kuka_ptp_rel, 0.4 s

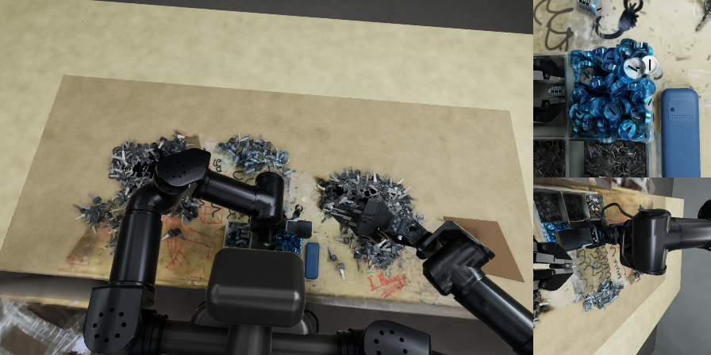R joints -77 -104 88 -145 -58 18 27, 321 -195 284, 36 73 -58, 93 -34 14, 6. L joints -82 6 -112 -97 88 68 9, 304 -14 21, 0 0 -100, -100 2 0, 19. Camera 29 -14 1200, 38 1 -93, 9 -100 2

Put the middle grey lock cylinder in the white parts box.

R: GRIP(0.0)
L: PTP_REL {A1 -2.12, A2 0.78, A3 2.05, A4 -1.84, A5 3.19, A6 1.98, A7 1.32}
L: GRIP(18.9)
